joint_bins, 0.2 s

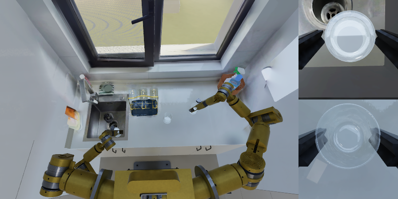R joints -33 37 50 -101 67 101 20, 490 -352 51, 24 13 -96, 49 -87 0, 66. L joints 76 86 -50 -107 5 105 -51, 372 313 -141, 33 1 -94, -3 -100 -2, 78. Camera 8 2 1189, 45 1 -89, -3 -100 -2

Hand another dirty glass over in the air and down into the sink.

128 129 128 128 128 128 128 70 128 128 128 128 128 128 128 224
